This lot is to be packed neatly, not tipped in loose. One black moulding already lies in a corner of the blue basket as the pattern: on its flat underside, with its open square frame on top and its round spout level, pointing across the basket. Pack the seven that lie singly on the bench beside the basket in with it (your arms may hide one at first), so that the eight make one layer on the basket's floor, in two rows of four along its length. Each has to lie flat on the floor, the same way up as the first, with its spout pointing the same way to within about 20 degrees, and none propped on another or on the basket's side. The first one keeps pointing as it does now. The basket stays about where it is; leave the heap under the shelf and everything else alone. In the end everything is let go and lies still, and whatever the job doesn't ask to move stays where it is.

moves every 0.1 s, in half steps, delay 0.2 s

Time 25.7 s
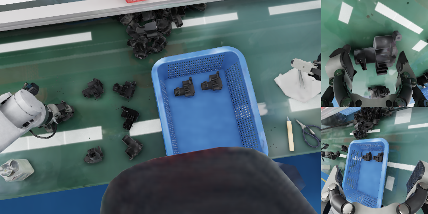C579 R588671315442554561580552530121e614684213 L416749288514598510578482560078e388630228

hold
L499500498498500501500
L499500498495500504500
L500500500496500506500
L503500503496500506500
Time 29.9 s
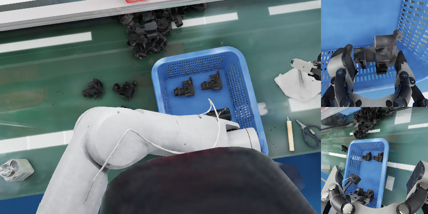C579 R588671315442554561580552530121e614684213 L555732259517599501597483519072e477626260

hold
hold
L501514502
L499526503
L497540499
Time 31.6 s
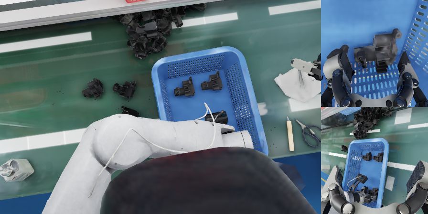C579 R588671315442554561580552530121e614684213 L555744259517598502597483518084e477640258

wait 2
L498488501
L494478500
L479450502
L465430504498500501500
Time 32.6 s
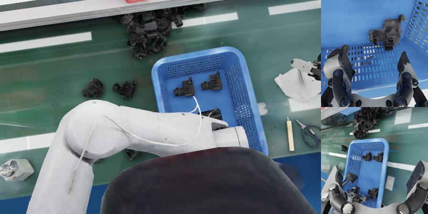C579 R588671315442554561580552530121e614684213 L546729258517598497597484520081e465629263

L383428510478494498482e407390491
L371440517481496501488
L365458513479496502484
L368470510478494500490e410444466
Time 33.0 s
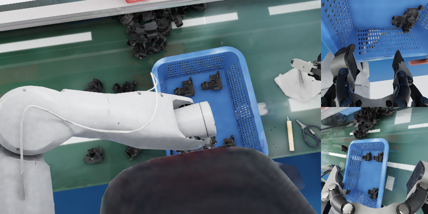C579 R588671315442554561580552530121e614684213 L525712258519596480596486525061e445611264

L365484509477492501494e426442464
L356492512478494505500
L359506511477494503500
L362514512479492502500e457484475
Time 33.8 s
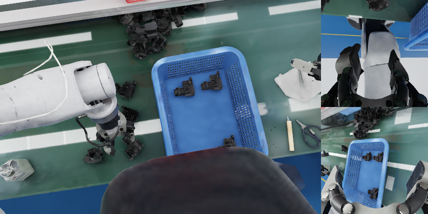C579 R588671315442554561580552530121e614684213 L471710260521584450594497534048e418600254

L400562498486496504500
L420562496490498502500
L453546491
L474532489
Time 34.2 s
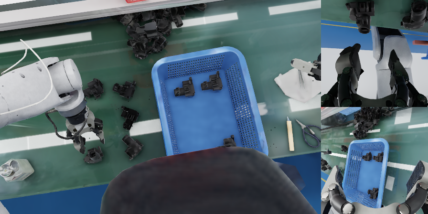C579 R588671315442554561580552530121e614684213 L449721261521578441593502536048e415609254

L491514495
L494506500
L496502502
hold
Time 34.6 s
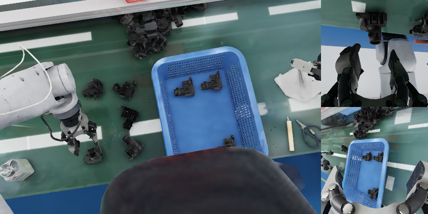C579 R588671315442554561580552530121e614684213 L444727259521577440593503536048e414613255

hold
L499512492501498502500
L502522484
L508530473500496500500
L512534471
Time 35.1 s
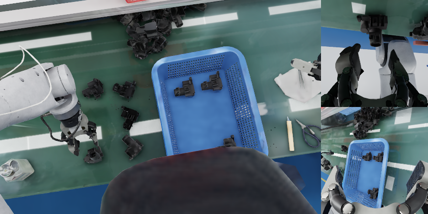C579 R588671315442554561580552530121e614684213 L444728259521578440593503537048e414614255

L510530472
L510524478
L507516486
L507510491
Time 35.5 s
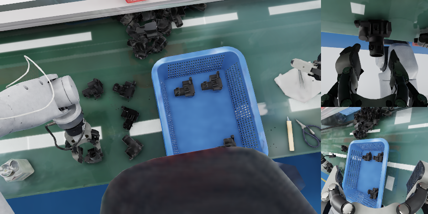C579 R588671315442554561580552530121e614684213 L445735254521578441593503538048e413618255

L505504496500500500460
L503502497500500500460
L502500499500500500466
L503500501500500500474
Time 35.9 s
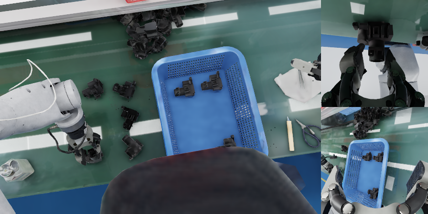C579 R588671315442554561580552530121e614684213 L446737252521578441593504538031e413619255

L503500501500500500474
L502500499499500498474
L503488501
L504476500
L516446508503502497490
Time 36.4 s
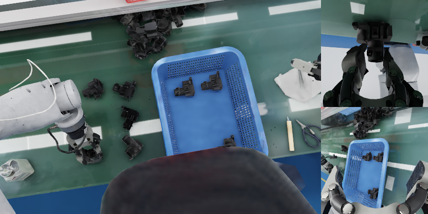C579 R588671315442554561580552530121e614684213 L446736252521578441593503538028e412618254

L528424514504504494490
L550408527516514480490
L566404533526522470490
L576412538537530463490
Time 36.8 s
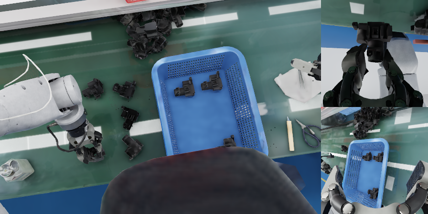C579 R588671315442554561580552530121e614684213 L451725253523578442594498535028e411611253

L582422540540534462490
L589436541541536463490
L594446543544536464490
L601458545544538466490
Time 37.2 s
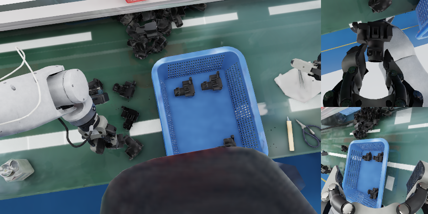C579 R588671315442554561580552530121e614684213 L467709261533584456594468509028e409600248

L602468546545538468490
L605482545546538470490e521512519
L606492542545538473490e526518526
L608504542546536476490
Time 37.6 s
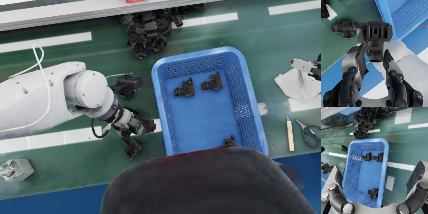C579 R588671315442554561580552530121e614684213 L487702271545586475581449471028e411598248

L607512544549536477490
L604524541550536479490
L602532542551536481490
L599546539552536485490
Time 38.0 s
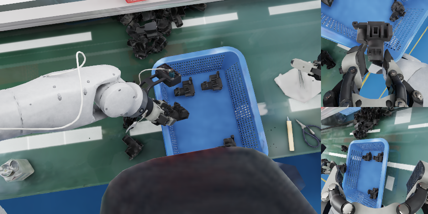C579 R588671315442554561580552530121e614684213 L509703281555583492559454434028e419603255

L596556538553534487490
L587570533552530489490
L583580533551528492490
L568582524535520496490
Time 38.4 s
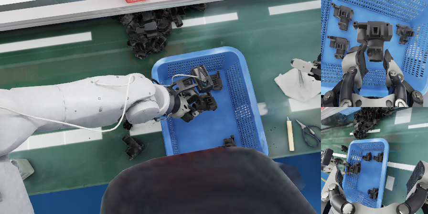C579 R588671315442554561580552530121e614684213 L530712290565575509535481408028e433612262

L553578519519512499490
L532556515509504501490
L516540506
L504518505
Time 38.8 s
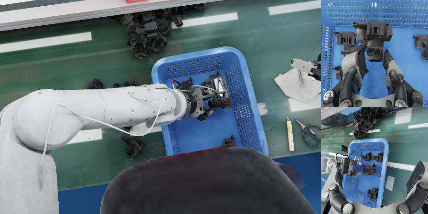C579 R588671315442554561580552530121e614684213 L543726295569570517523501403028e446624265

L499508503
hold
hold
hold
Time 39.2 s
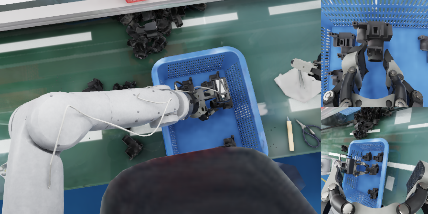C579 R588671315442554561580552530121e614684213 L544730296569570518523502403028e449629265

L500514500
L500528500
L499540498
L500546500
L500542500
L499536498
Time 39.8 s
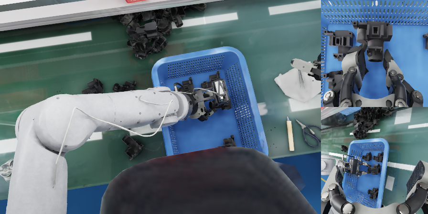C579 R588671315442554561580552530121e614684213 L544735296569570518523502403028e451632265

L499524498
L497516499
L498508501500502500519e492514497
L498504501500502500519e490512498
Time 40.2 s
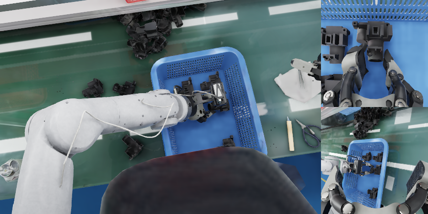C579 R588671315442554561580552530121e614684213 L544741296569570518523502403028e452637264

L496502502500498500516
L496502502
hold
hold
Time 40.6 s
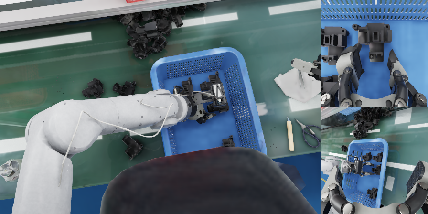C579 R588671315442554561580552530121e614684213 L544742296570570518522502403045e451639263

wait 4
L493490499
L486482497
L469456493494498500500
L457436490489494500500
